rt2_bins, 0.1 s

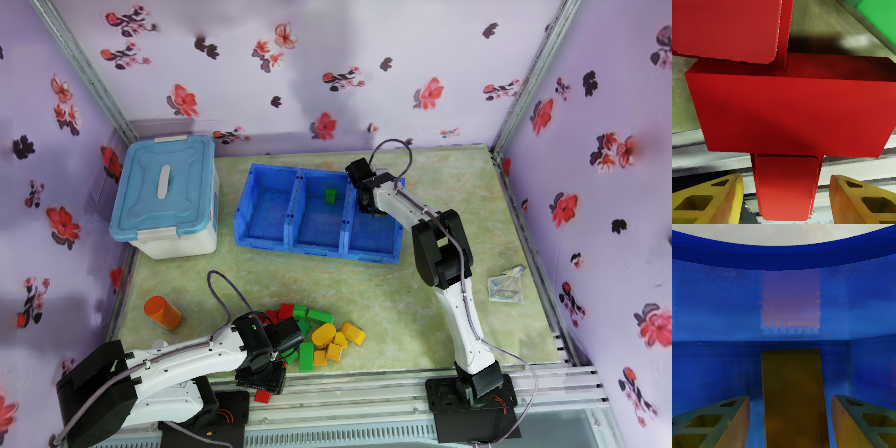R 524 -156 35, 44 -26 -86, -20 -96 19, 40. L 43 170 27, -19 4 -98, -22 -97 0, 43. Camera -105 -3 953, 53 -2 -85, -6 -100 -2

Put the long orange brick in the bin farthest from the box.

0 126 128 130 127 129 128 128 127 129 128 130 129 127 149
